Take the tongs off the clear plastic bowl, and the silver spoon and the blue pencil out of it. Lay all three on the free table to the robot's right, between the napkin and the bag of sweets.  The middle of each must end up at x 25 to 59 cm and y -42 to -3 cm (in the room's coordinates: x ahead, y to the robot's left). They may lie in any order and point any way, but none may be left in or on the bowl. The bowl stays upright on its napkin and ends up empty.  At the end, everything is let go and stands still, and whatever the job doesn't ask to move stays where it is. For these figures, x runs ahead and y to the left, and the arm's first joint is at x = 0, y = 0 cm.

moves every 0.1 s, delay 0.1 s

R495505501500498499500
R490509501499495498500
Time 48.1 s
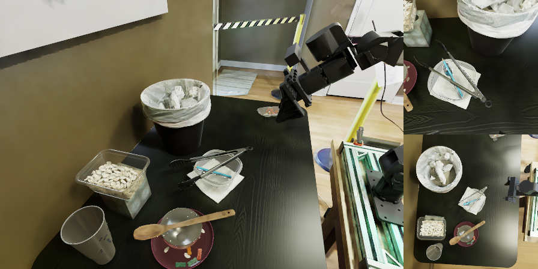C538 R557584381432567531539497592074

R480519503498491495491
R470530503497486492491
R473531502497487492500
R473533502497485491495
R472531502497484492490
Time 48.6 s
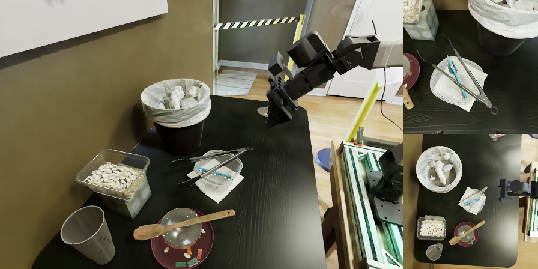C538 R550591381434571523529497596062

R470529503497484493500
R470534503496483492494
R470537503496482491491
R472535503496483491500
R473538501495482490495
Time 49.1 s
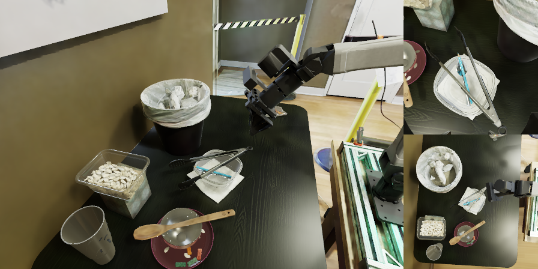C538 R539599383436576510513497599047

R476540500495482488491
R480540499494483488500
R486540497494484487495
R493537495494486488493
R496533494494488488500
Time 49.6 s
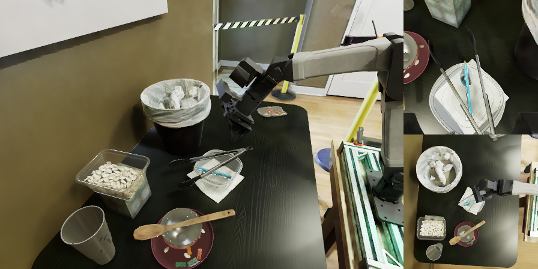C538 R524610386442581497493499600034

R499530494495489489500
R501528493495491490500
R504527493495493490500
R505526493495494490500
R504526494495494491500
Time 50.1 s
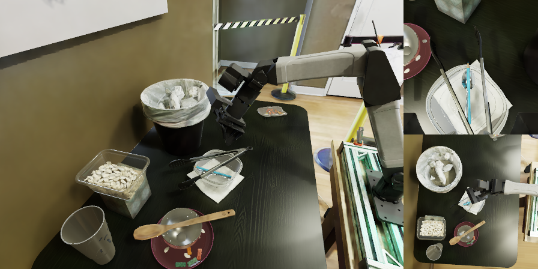C538 R520614386446584491484500599035

R504526494495494491500
R504527494495494491500
R505525493495495491500
R507523493495496491500
R509521493495497492500
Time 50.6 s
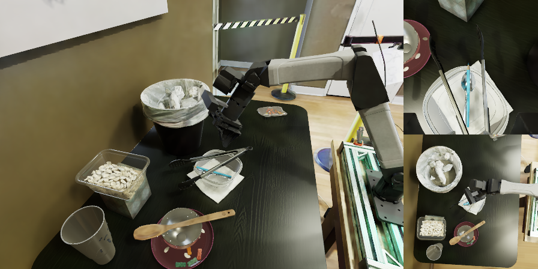C538 R518616387448585488480501598035

R509520492495497493500
R509521492495498493500
R509521493495498493500
R509519494496498493500
R507514496497499495500
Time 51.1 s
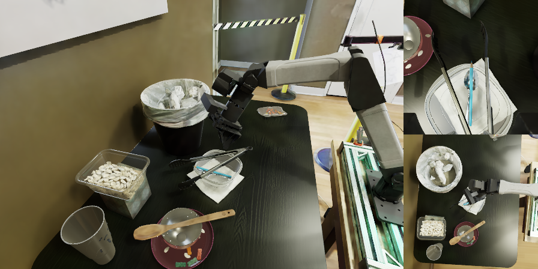C538 R518619386451586485478504597035

R504506498499499497500
hold
hold
R498498501
R498498501
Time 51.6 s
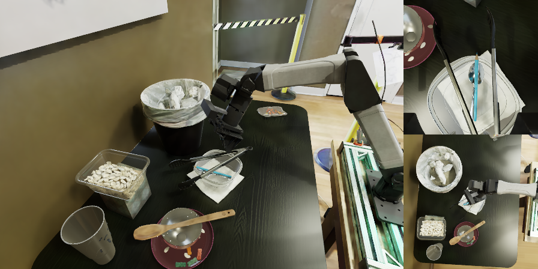C538 R520622385455588483477507597035

R498498501
R498498501
R498499501
R499499500
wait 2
R493503503501500502500
R486505506502500504500
R474510511504500508500
R464513515506500512500
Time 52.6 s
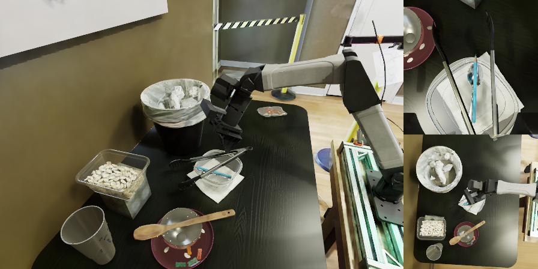C538 R519622386454587483477507597035

R458514518507500514500
R458512518507500514500
R464508515506500512500
R473508511505500509500
R481509508503500506500
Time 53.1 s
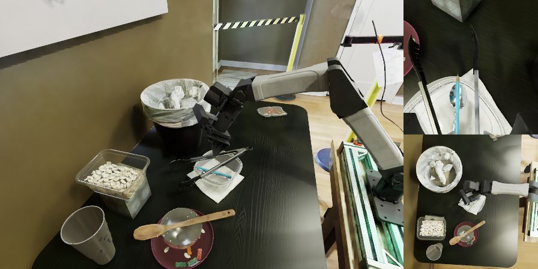C538 R509629390446583487477501597035

R486511506503500504500
R490509504502500503500
R493508503502500502500
R494507502501500501500
R495510502
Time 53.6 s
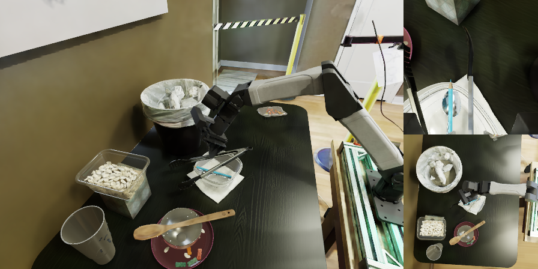C538 R506632391444582488477499597035

R496513501501500499500
R496509501
R496507501
R496505501
R496504501
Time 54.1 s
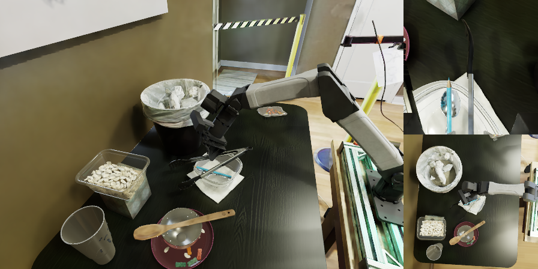C538 R506636391446583487477500597035

R497505501
R497505501
R498505501
R498505500
R499505500
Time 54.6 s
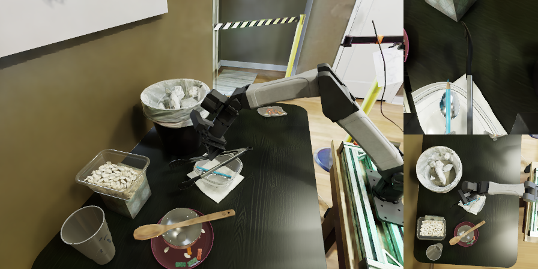C538 R505636391445582487477499597035

R499506500
R499506500
R501505499
R501503500
R501503500
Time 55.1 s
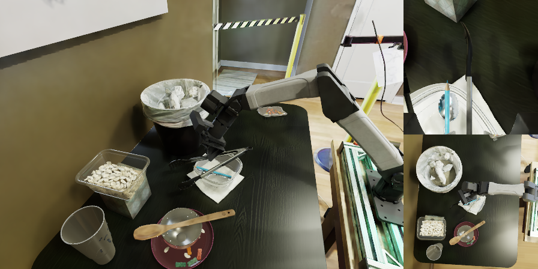C538 R505637391444582488476499597035

hold
hold
hold
hold
R500500500499500499465
